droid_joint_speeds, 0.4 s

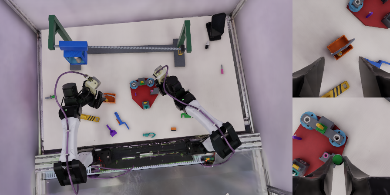R joints 30 87 52 -2 -5 -2, 348 -82 121, 63 49 -61, 59 -81 -3, 19. L joints 2 75 55 -34 39 28, 310 218 167, 48 -62 -62, -70 -70 17, 57. Camera 40 21 1391, 19 -3 -98, -10 -99 1

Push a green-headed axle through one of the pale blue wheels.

[0.11, 0.26, -0.03, 0.36, 0.10, 0.05, 1.00, 0.43, -0.36, -0.16, -0.23, 0.09, -0.34, 0.34]
